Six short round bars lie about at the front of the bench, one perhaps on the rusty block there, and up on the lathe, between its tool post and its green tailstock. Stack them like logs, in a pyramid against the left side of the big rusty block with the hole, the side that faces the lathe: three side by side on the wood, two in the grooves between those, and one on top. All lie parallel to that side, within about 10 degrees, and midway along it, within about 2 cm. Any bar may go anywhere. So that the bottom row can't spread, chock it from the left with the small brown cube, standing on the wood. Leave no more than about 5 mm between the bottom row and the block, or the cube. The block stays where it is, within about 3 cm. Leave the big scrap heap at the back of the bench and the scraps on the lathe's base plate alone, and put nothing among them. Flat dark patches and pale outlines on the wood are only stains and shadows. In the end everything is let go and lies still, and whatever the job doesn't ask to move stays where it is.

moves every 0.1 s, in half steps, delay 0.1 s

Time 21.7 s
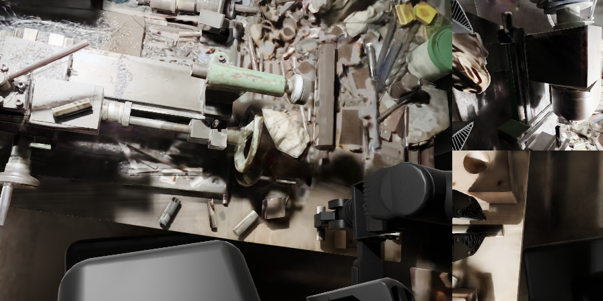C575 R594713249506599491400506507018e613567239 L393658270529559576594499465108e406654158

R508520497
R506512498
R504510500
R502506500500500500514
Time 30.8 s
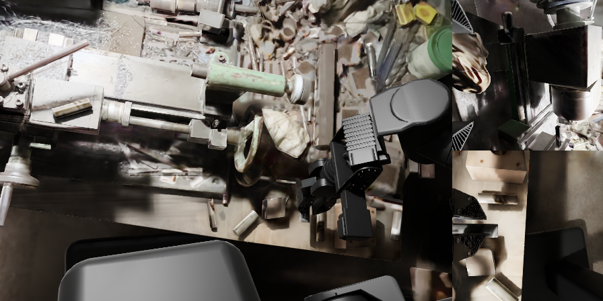C575 R581702255504594467400506506019e623585240 L393658270529559576594499465108e406654158

R513522483e510518493
R502504496
hold
hold
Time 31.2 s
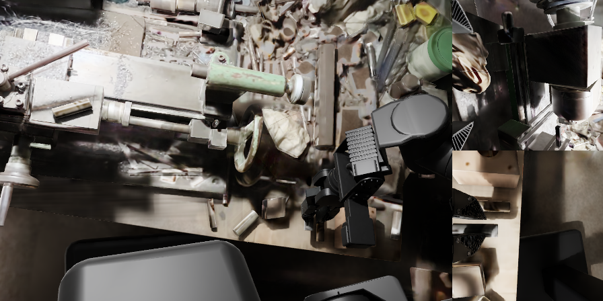C575 R585707252503594465400506507019e626590238 L393658270529559576594499465108e406654158

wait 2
R504510494
R507518485
R506522479
R505518482
R503522490
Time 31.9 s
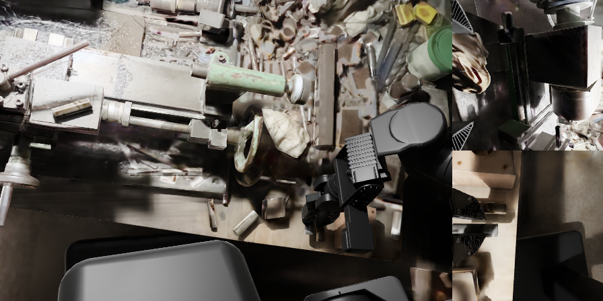C575 R586710249503594466400506507019e627592237 L393658270529559576594499465108e406654158

R500528498
R504526500
R510518499
R514512499
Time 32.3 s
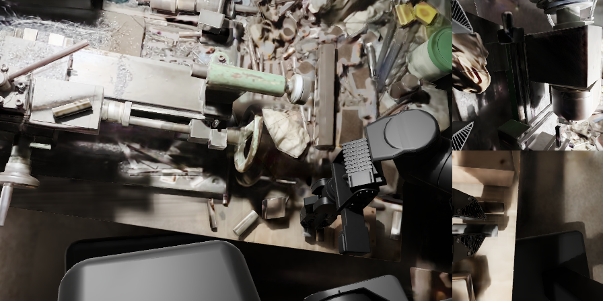C575 R587715248503594466400506507019e628595237 L393658270529559576594499465108e406654158

R514508499
R518504497
R518502499
R518502501
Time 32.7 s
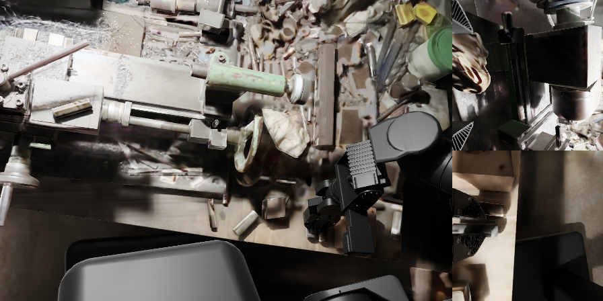C575 R590716248503594465400506507019e629596236 L393658270529559576594499465108e406654158

R516502501
R510500501500500498514
R504500502500500498508
R502500500500500500506
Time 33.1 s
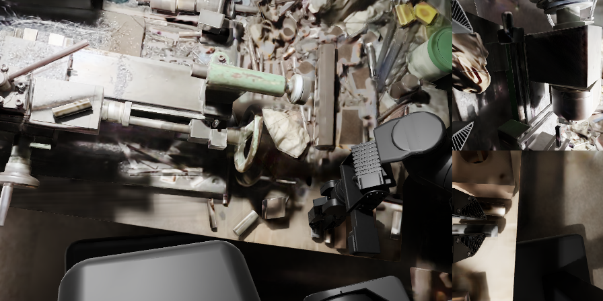C575 R592716248503594465400506507023e629595235 L393658270529559576594499465108e406654158

hold
hold
hold
R500478502
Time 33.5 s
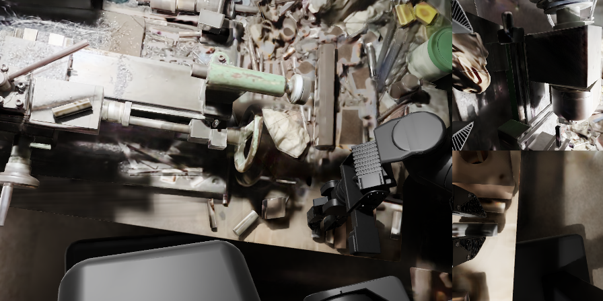C575 R592716248503594465400506507026e629594235 L393658270529559576594499465108e406654158

R498456502
R473430510500508500500
R453416518500516502500
R438416527500524502500
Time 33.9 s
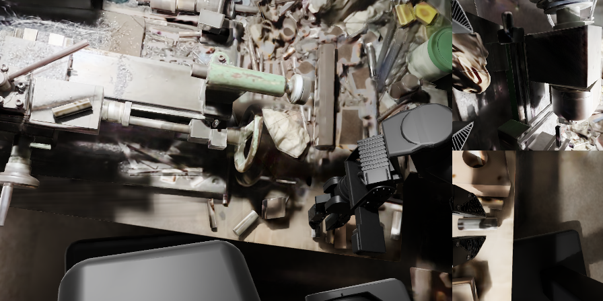C575 R587704249500593464401505513026e626585235 L393658270529559576594499465108e406654158

R430422529500530502500
R426424530500530502500
R426424530502530502500
R424424532502532502500
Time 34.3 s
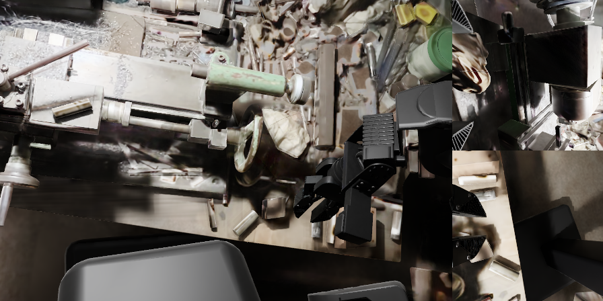C575 R571688255489593465407503536026e620573234 L393658270529559576594499465108e406654158

R424424530500532502500
R424426530500530502500
R424426530502530502500
R424424530502530504500
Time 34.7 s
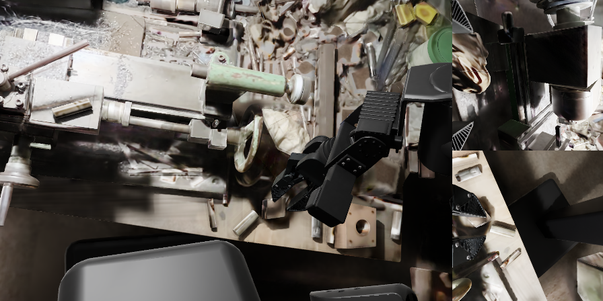C575 R557675260480592467417501555026e614564231 L393658270529559576594499465108e406654158

R424424530502530504500
R422426530500532502500
R422426528500530502500
R424428528502530502500
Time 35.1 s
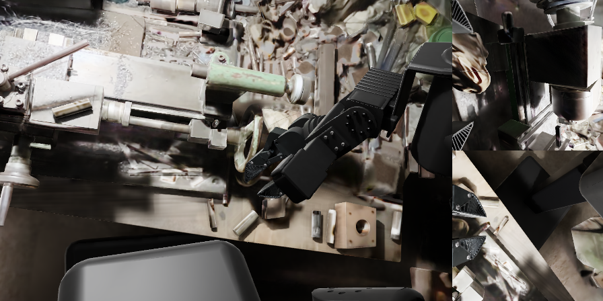C575 R540659266469591473432499574026e605554227 L393658270529559576594499465108e406654158

R424428528502530502500
R422426530502530502500
R422426532502532502500
R455456519502518500500
